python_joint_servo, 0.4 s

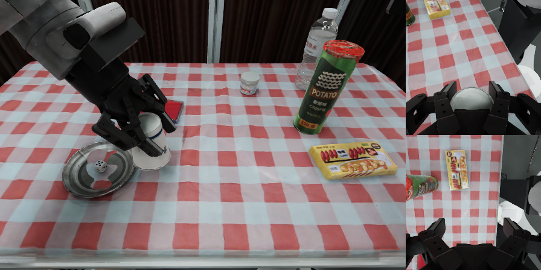R joints -1 -39 1 -154 -1 112 44, 321 -253 303, -5 -2 -100, -100 -2 5, 85. L joints 6 5 -21 -150 -59 134 98, 348 39 107, -21 -61 -77, -95 31 1, 50. Camera 90 -23 377, 69 -2 -72, -2 -100 2
right.servo_j([-0.012, -0.689, 0.011, -2.693, -0.010, 1.953, 0.765])
right.gripper.move(0.085)
left.servo_j([0.103, 0.087, -0.369, -2.620, -1.029, 2.334, 1.705])
left.gripper.move(0.050)

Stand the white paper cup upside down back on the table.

left.servo_j([0.014, 0.209, -0.441, -2.530, -1.140, 2.467, 1.670])
